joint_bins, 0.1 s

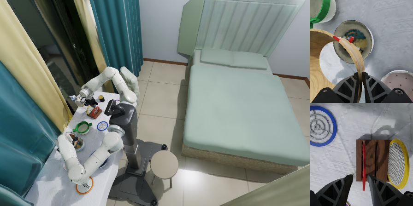R joints 36 -48 -61 -92 55 34 49, 432 -282 149, 0 1 -100, 96 -27 0, 25. L joints 7 -29 -1 -107 5 7 -67, 448 182 166, 24 -19 -95, -74 59 -31, 3. Camera -374 658 1519, 10 -62 -78, -99 -16 0

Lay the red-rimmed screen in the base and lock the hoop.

126 128 128 129 128 127 127 68 128 128 128 128 128 128 128 0
